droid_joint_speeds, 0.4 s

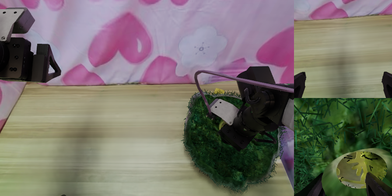R joints 5 83 49 -50 1 -43, 253 -211 89, 12 -1 -99, 73 -67 9, 46. L joints 12 74 92 -80 6 10, 270 272 324, 47 -1 -88, 1 -100 1, 90. Camera 55 5 578, 54 8 -84, 9 -100 -4

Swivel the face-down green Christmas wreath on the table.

[0.01, -0.01, 0.00, -0.01, 0.00, 0.01, 0.49, 0.00, 0.00, 0.00, 0.00, 0.00, 0.00, 0.00]
